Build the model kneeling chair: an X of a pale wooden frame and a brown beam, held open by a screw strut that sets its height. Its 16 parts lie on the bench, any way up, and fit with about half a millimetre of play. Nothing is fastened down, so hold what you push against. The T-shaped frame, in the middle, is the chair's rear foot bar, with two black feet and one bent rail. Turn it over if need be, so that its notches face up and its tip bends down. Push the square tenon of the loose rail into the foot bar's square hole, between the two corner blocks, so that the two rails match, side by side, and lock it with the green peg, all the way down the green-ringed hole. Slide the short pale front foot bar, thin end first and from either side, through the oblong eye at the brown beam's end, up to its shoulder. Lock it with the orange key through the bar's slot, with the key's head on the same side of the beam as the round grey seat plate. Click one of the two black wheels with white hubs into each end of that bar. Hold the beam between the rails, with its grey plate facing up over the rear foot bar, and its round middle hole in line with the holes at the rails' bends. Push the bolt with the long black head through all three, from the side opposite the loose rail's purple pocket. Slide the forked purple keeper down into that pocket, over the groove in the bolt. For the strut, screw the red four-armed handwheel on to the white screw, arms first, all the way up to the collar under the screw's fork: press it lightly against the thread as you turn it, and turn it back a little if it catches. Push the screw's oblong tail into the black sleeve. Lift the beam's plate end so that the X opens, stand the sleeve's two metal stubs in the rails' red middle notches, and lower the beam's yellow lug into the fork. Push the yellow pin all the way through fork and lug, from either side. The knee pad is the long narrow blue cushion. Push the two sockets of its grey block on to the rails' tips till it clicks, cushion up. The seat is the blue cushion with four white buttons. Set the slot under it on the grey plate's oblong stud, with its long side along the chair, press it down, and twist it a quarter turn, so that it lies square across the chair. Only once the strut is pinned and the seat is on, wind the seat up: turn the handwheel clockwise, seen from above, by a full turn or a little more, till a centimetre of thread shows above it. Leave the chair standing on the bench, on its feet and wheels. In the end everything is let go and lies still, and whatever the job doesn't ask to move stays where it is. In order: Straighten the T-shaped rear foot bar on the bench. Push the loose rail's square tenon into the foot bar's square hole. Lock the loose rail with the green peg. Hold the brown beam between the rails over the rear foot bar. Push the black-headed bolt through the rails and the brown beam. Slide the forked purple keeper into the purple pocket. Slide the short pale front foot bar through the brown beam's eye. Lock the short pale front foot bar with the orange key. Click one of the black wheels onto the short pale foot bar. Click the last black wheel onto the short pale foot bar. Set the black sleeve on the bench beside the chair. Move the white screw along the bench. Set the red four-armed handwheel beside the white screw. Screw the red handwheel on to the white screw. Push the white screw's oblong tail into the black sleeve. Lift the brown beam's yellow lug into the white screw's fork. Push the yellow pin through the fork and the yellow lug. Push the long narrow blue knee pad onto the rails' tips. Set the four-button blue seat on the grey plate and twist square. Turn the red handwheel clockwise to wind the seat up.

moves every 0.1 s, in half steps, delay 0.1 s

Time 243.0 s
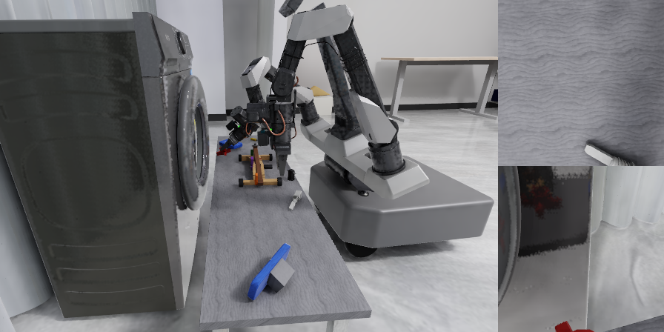C523 R467598545425565512514498599028 L522580440501600501502499600037

R533480376495452497490 L491482488
R529490376494454499490
R527498375494456499490
R525512379496458500490
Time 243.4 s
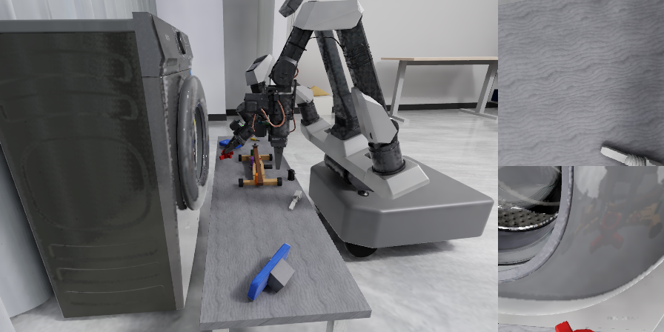C523 R473594517427566480476503597028 L519575437498600500510500599037

R524518376497460501490 L503502499
R530522379496462502490
R537522378496462502490
R545522381496462502490
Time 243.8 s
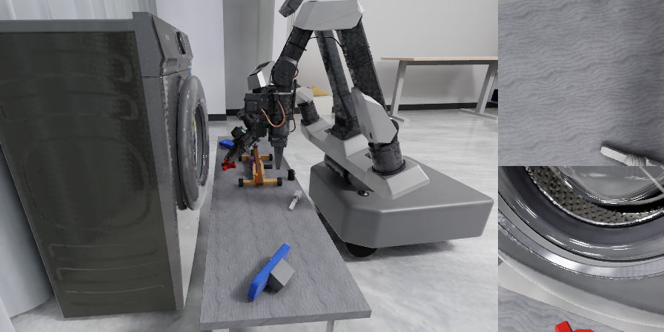C523 R477596496433564461453504588028 L519575437498600500510500599037

R549518381495462504490
R556516385493462508490
R563514389493462508490
R573514392495462509490
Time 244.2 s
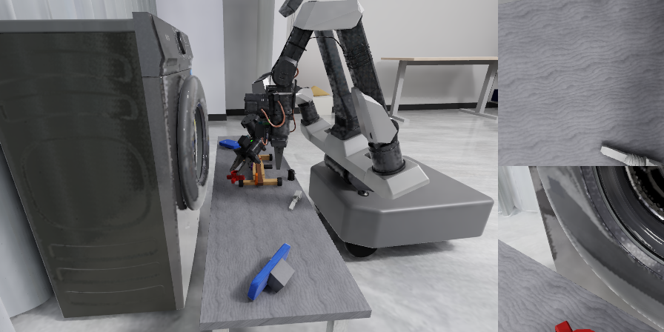C523 R486598473444559442431504572028 L520575437499600500510500600037

R576510394494462510490
R582510399492462509490
R586514404492462509490
R560538439494476506490
